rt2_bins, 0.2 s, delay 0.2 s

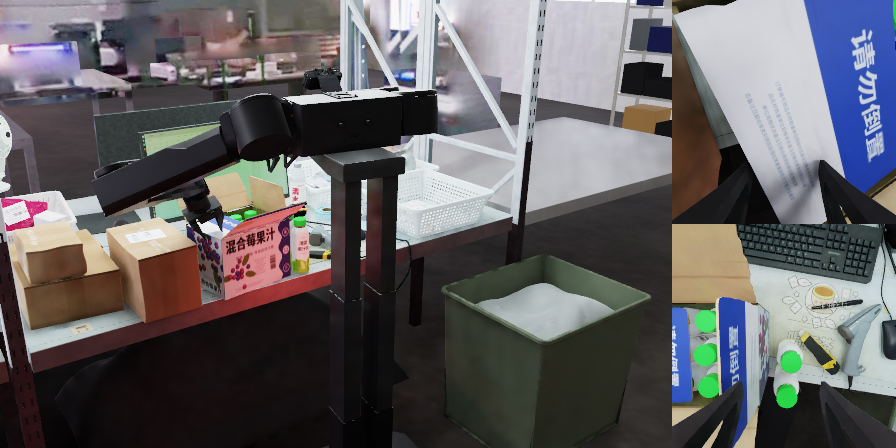R 615 -45 329, 32 9 -94, 30 -95 1, 60. L 513 209 191, 19 -34 -92, -5 -94 34, 50. Base. Camera -1258 722 876, 83 -43 -34, -46 -89 0

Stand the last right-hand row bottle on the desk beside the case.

0 132 146 127 128 128 127 97 128 128 128 128 128 128 128 128 128 128
